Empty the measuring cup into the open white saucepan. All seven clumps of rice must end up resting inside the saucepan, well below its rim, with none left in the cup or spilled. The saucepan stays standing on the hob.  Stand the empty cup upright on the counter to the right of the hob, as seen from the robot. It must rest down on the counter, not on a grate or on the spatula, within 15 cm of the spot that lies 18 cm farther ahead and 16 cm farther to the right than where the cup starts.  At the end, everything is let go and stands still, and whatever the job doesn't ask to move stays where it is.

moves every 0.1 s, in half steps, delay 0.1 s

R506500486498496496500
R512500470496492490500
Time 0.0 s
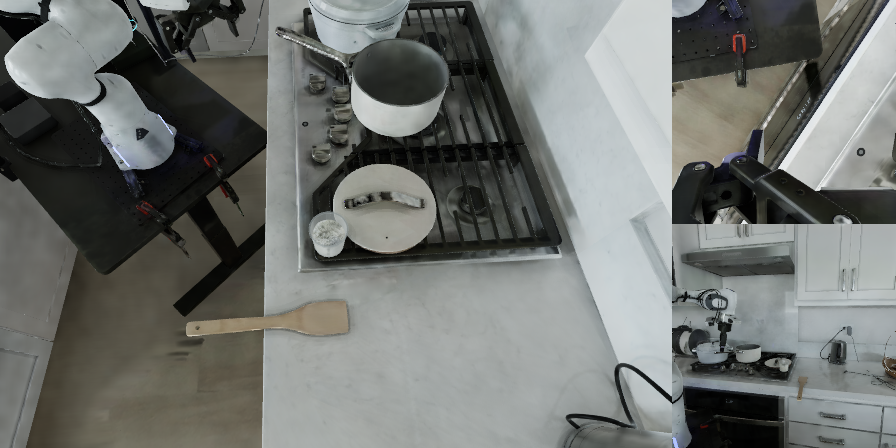C563 R442625407497597523579488560087e336560444

R522502442492486484500
R528506418490482478500
R526508412490480478500
R526512406488480478500
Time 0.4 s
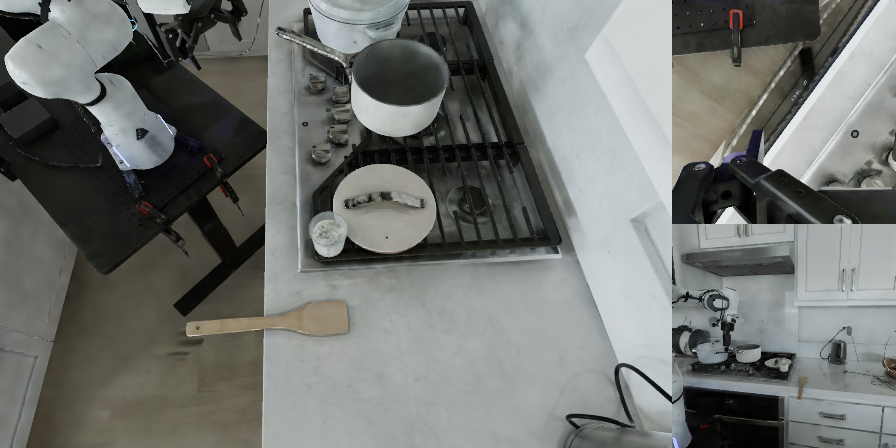C563 R445625398505598520574483565087e336560443

R528514404488478478500
R530516400486478478500
R520512426490482484500
R520514426490482484500
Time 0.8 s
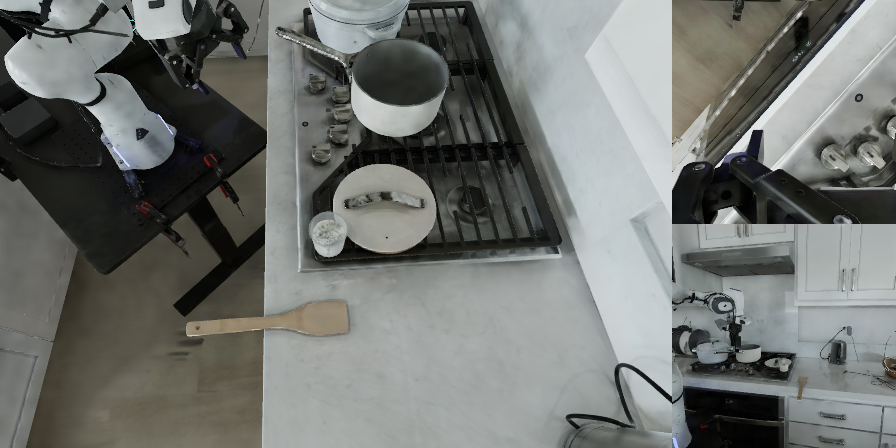C563 R449626387513598516566479572087e338558440

R524514420488480482500
R528516410486478478500
R528520404484478476500
R530522400484476476500
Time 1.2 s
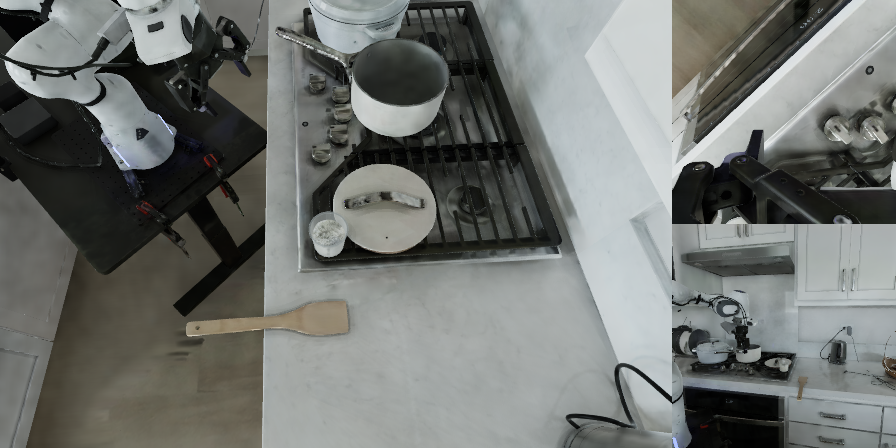C563 R454628375523596513556476579087e341557436

R528522412486478478500
R532522414486476476500
R536522416486474472500
R534518432490476474500
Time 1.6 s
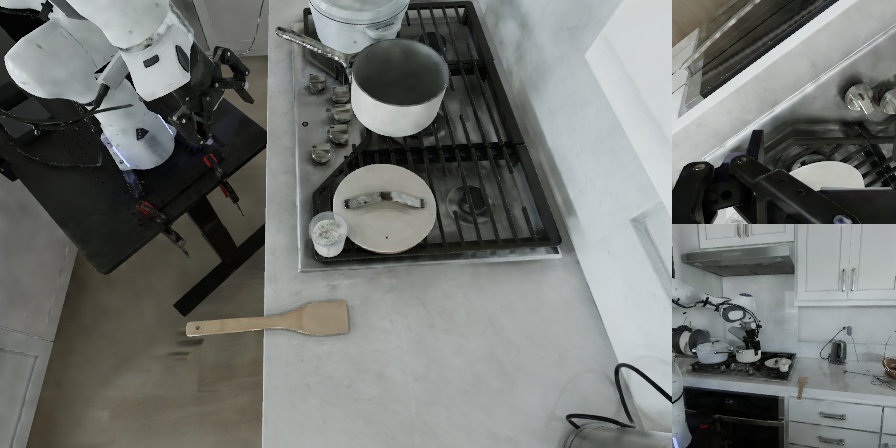C563 R457631362531595509546477586087e343555432

R538518432490474472500
R542520428488472470500
R536514442490478474500
R538516438488476472500
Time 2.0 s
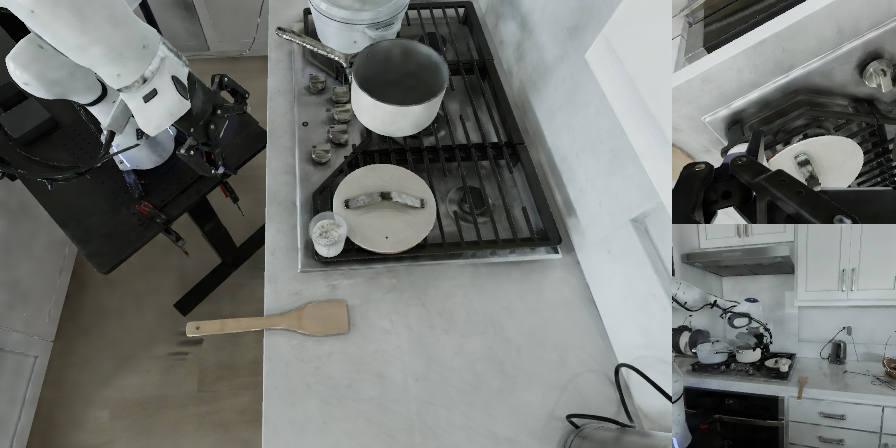C563 R462634350543590509531476592087e347553425

R542516434486474468500
R548516428484470464500
R548520422482468464500
R550518424480468464500
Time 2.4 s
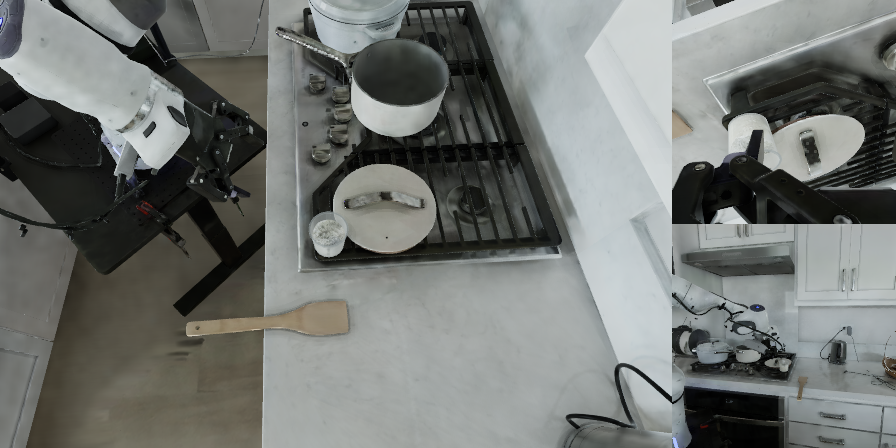C563 R466637342556582510514478597087e350553418

R550516426480468462500
R550514432480468462500
R548514436478468464500
R538508454482478474500
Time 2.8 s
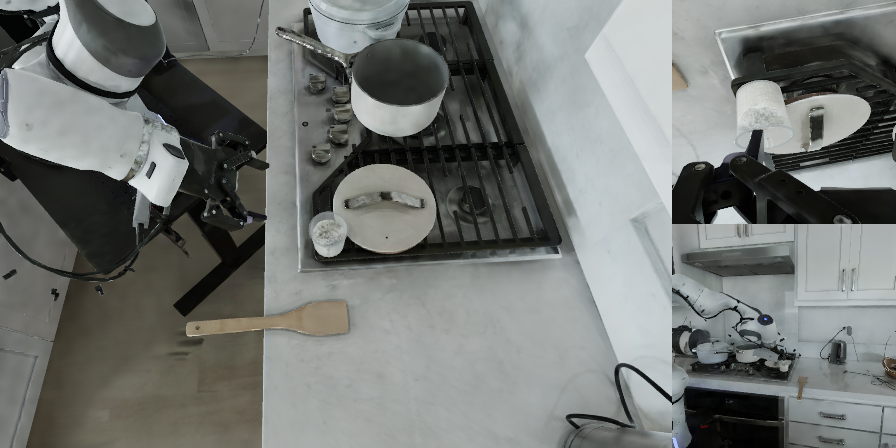C563 R472641333569571513496485599087e357552411

R538504464484476476500
R536500472486474474500
R532496476488476476500
R526498474490480480500
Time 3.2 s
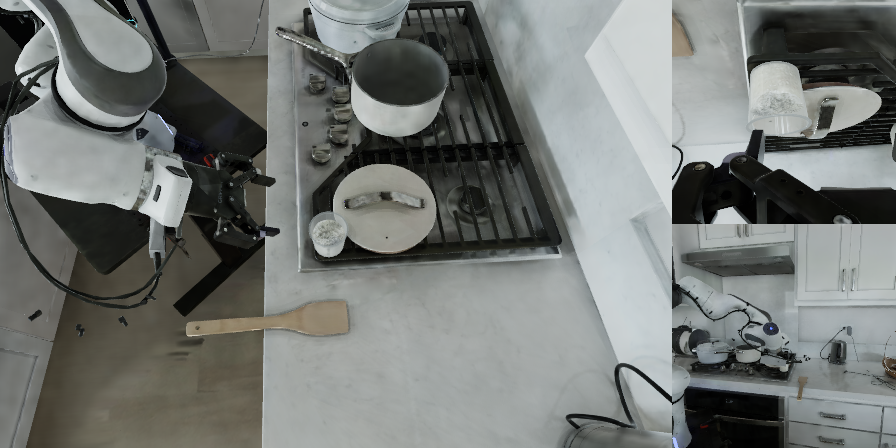C563 R476643329575564517484493598087e363552406

R526498476490484482500
R528496480492486484500
R522496484494490488500
R522496486496492490500
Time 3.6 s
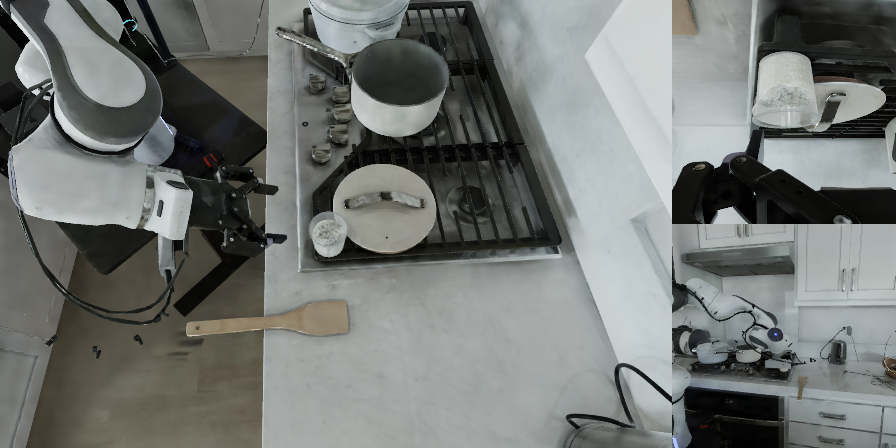C563 R478644327578560519478498598087e369553404

R522496486496494492500
R520492488498494494500
R518492488498496494500
R516492490498496494500
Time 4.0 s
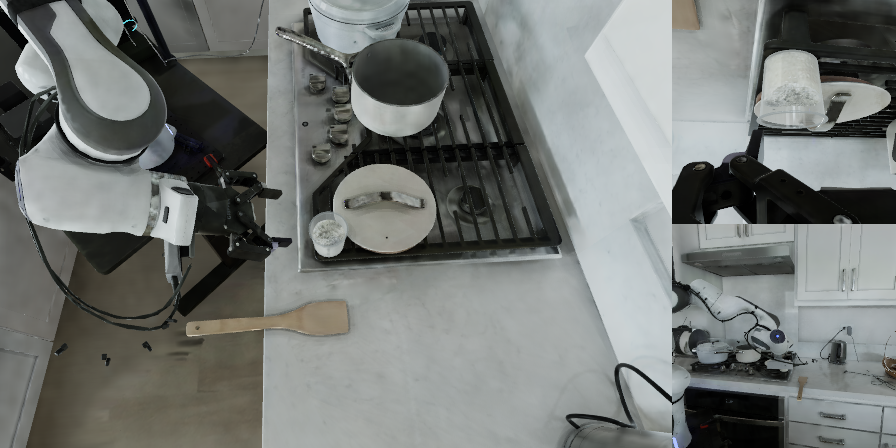C563 R479645326578559520477498597087e371553404

R514492492498496494500
R510492494498496496500
R508490494
R508488494
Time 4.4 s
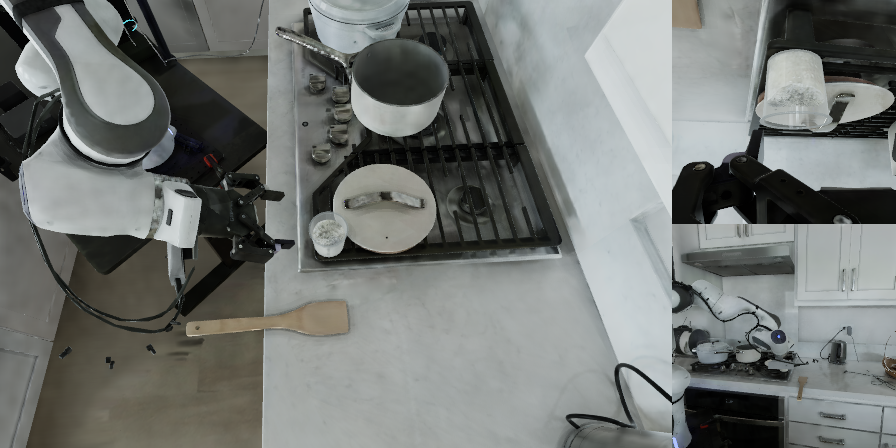C563 R480645326578559520476499597087e373553403

R508488496498498494500
R506492496
R504496498
hold
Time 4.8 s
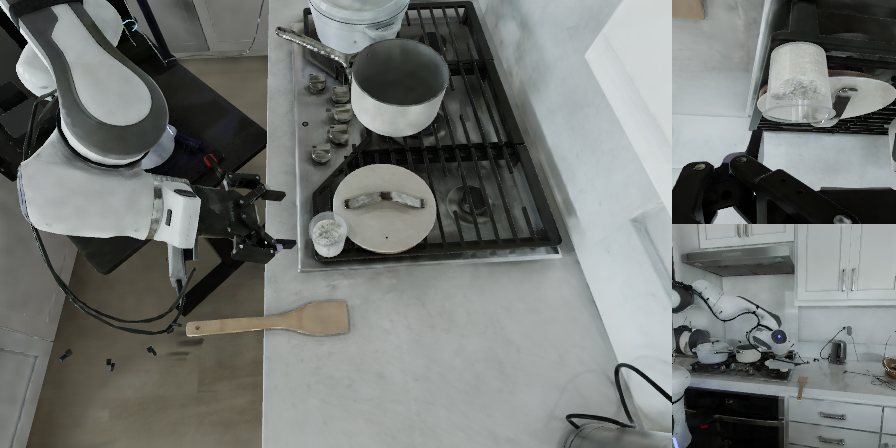C563 R481644325579558520476500597087e373553403

hold
hold
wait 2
R508512488
R516526474
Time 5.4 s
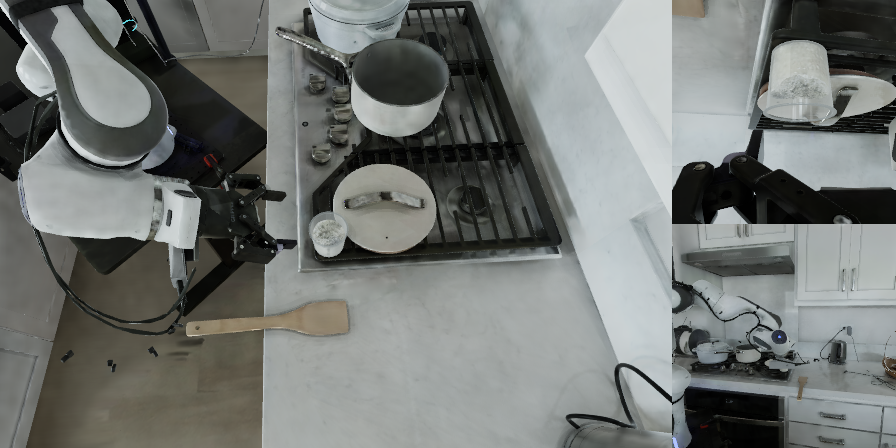C563 R481644325580557520476500597087e375554402

R538542480
R556558490
R572566504
R580570512
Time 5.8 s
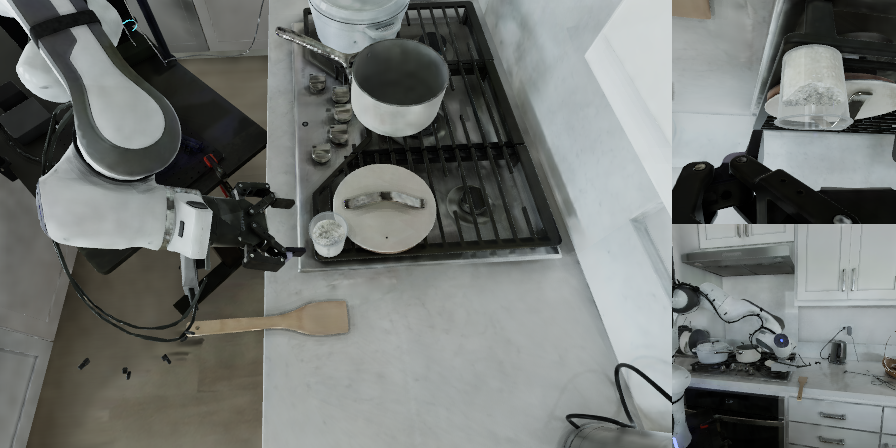C563 R487649324581556520476500597087e382555401

R562552510
R552544504
R544538500
R534526498
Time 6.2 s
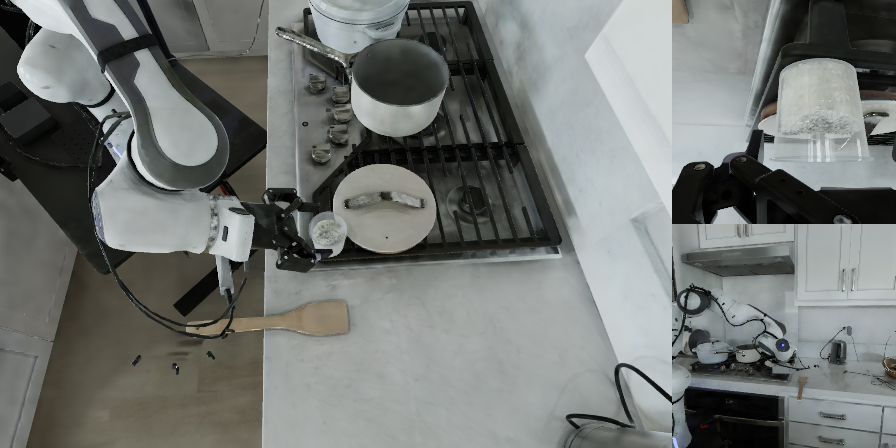C563 R497657326580557521475500597087e392558400

R524522498
R514514498
R506508496
R502504496
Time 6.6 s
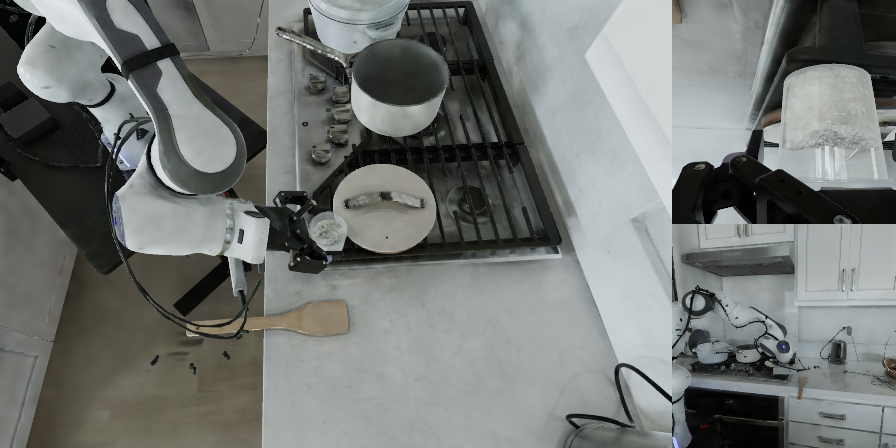C563 R500659326580557521474500597087e395560399

R500504496
R498504498500502502460
R498504498500502502460
R498504496500502502460
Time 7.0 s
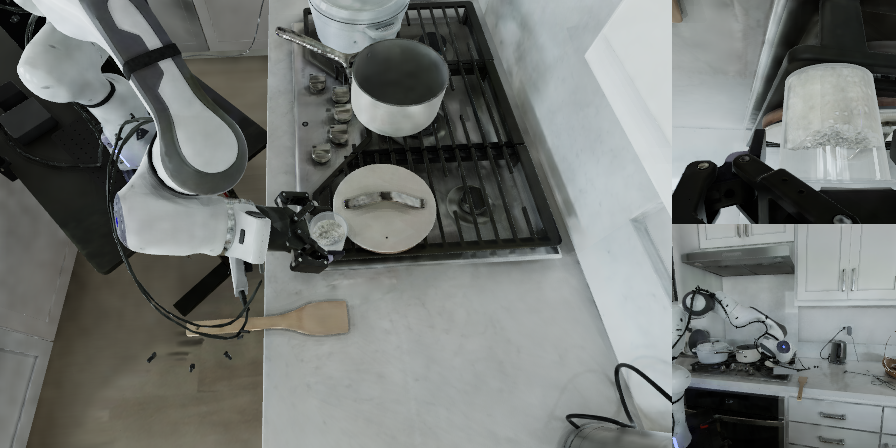C563 R500659326580557521474500597075e396560399

R498504496500502502460
R498502496500502502460
R498502498500502502460
R496502498500502502460
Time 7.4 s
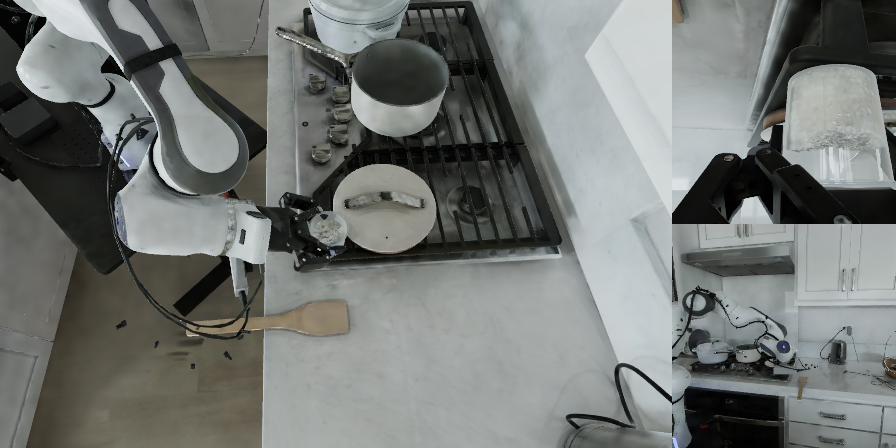C563 R500659326580557521475500597062e396560399

R496502500500502502460
R496502500
R496502500
R496502502
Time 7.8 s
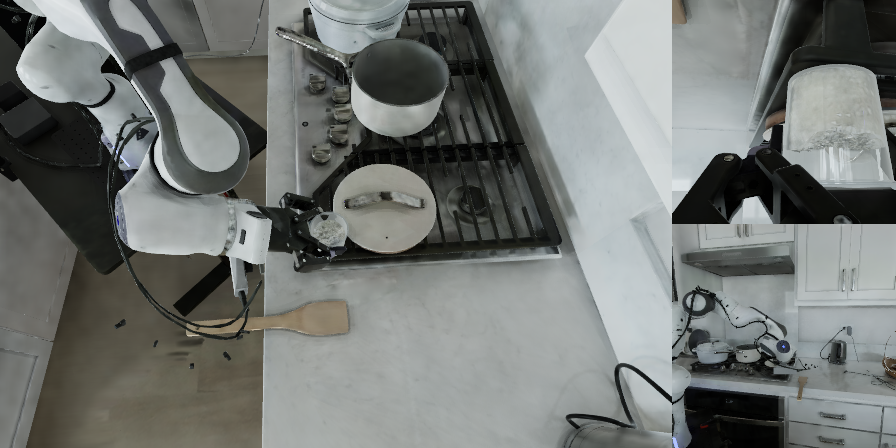C563 R500659326580557520475500597062e396560399

R496502502
R496490502
R496478504
R496456504
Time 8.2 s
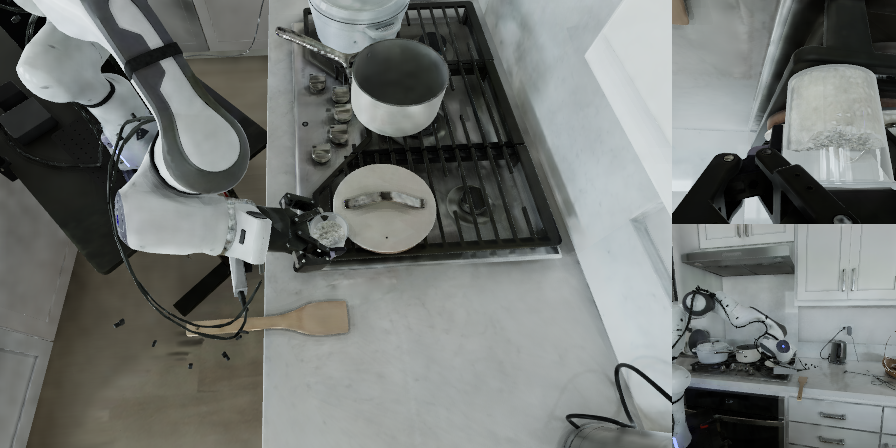C563 R500659325580557519476500597062e395560399

R498432508
R500414510
R502404510
R504424510
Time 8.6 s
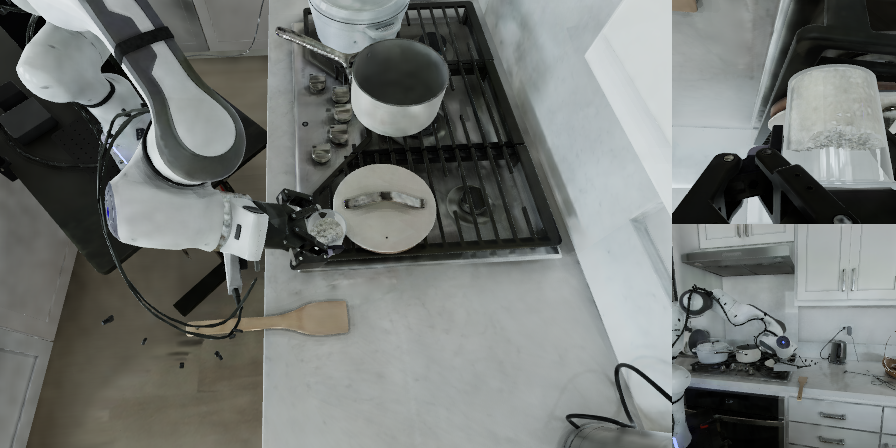C563 R499652324579559519477500597062e392558400

R504450512
R504472512
R504486512
R504490512
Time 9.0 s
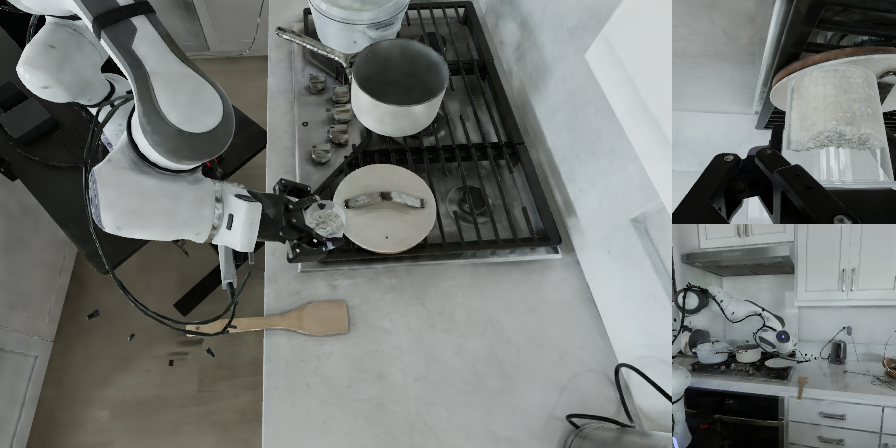C563 R499647324580558518477501597062e388557401

R504490512
R504488510
R502488508
R500490504
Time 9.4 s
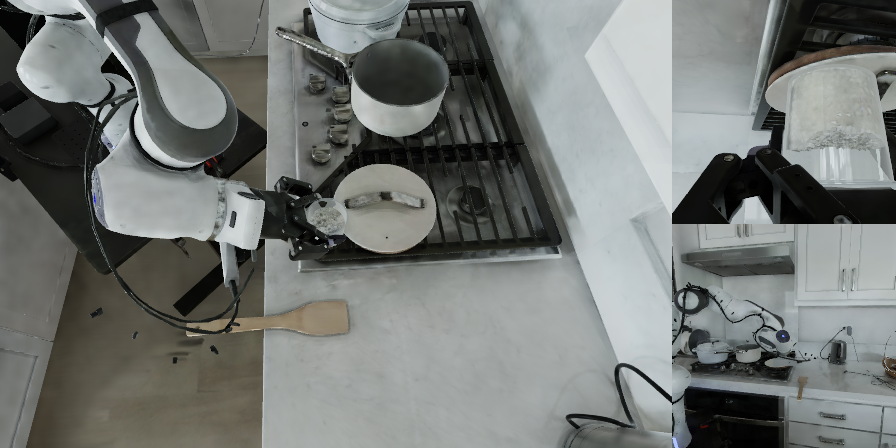C563 R500646326579558520476500597062e388557401

R498492500
R498498498
hold
hold
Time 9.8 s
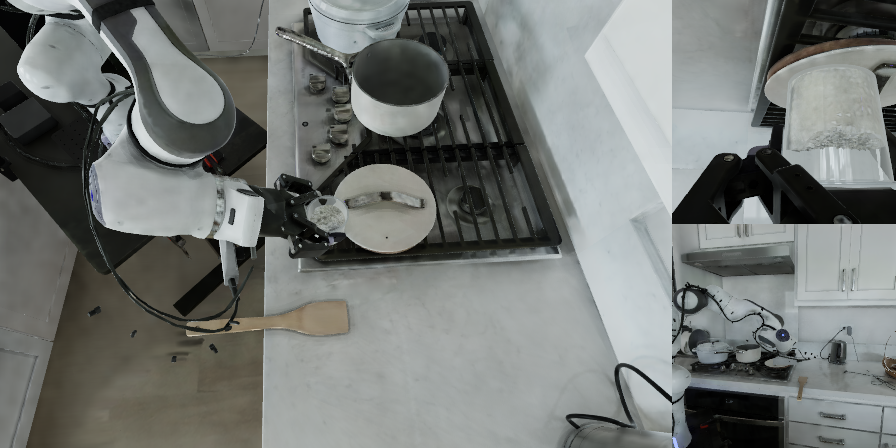C563 R500645326579558519476501597062e387557401

hold
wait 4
R502488508506498500490
R504476514510500500490
R512444536518502502490
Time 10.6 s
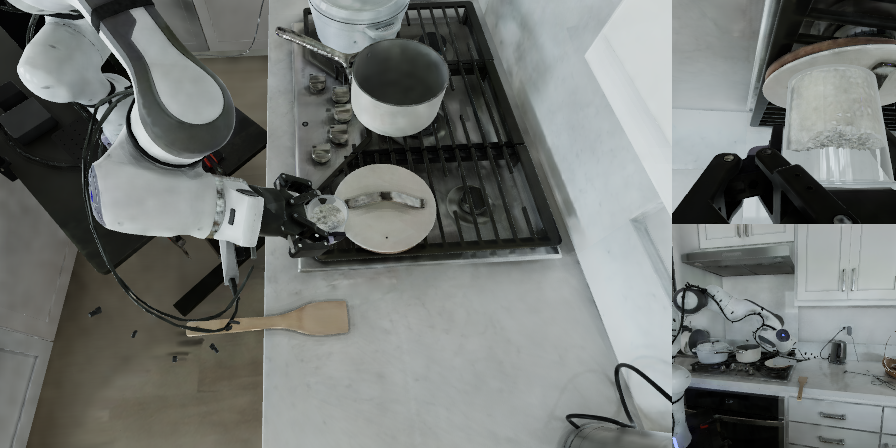C563 R500645327579557521476498597062e387556402

R520414554524504502490
R530394580532504502490
R534386600536506502490
R532404602534504502490
